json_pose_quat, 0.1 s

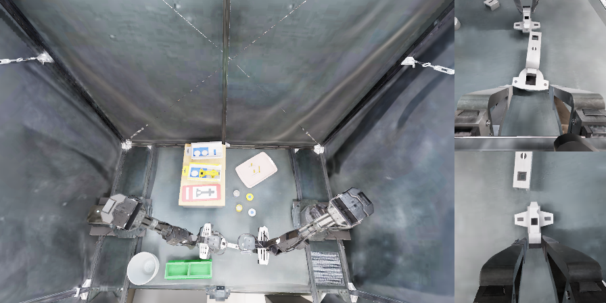R -129 -150 35, 2 43 -90, 100 -8 -1, 14. L -120 5 18, -7 -72 -69, -100 10 0, 48. Camera -164 1 1135, 44 -2 -90, 1 -100 3
{"right": {"position": [-0.129, -0.150, 0.035], "rotation": [0.155, -0.717, -0.661, -0.158], "gripper": 0.014}, "left": {"position": [-0.120, 0.005, 0.018], "rotation": [0.290, 0.617, -0.682, 0.265], "gripper": 0.048}}

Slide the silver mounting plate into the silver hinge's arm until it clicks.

{"right": {"position": [-0.131, -0.146, 0.033], "rotation": [0.152, -0.720, -0.655, -0.174], "gripper": 0.000}, "left": {"gripper": 0.005}}
